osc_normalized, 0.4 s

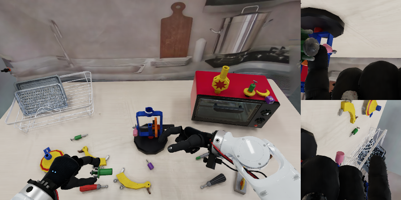R 351 -50 203, -37 92 8, -76 -35 55, 50, tips -21 -123 197, -14 -193 196, -4 -127 90, 6 -125 86, 10 -127 69. L 291 182 165, 7 -62 -78, 100 7 3, 21, tips -21 142 189, -18 167 180, -11 134 94, -1 132 79, 10 126 67. Camera 95 -10 697, 69 2 -72, 0 -100 -3

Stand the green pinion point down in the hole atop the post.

[-0.062, -0.104, 0.081, 0.066, 0.256, 0.068, 0.02, 0.016, -0.015, -0.003, 0.015, 0.016, -0.005, 0.000, 0.000, 0.000, 0.000, 0.000, 0.000, 0.000, 0.000, 0.000, 0.001, -0.259, 0.123, -0.008, -0.029, -0.275, 1.00, 0.000, 0.000, 0.000, 0.000, 0.000, 0.000, 0.000, 0.000, 0.000, 0.000, 0.000, 0.000, 0.000, 0.000, 0.000]
